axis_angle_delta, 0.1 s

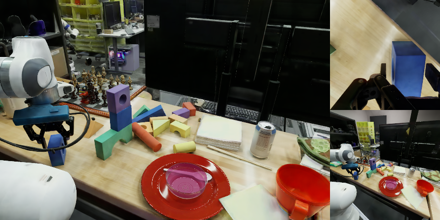R 255 245 61, 0 -1 -100, -72 70 0, 60. Camera -79 -352 522, 76 44 -48, 51 -86 2

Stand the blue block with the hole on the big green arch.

position: 0.0 0.0 -0.2; rotation: 0.04 -0.99 0.11 0.1; gripper: 2.0
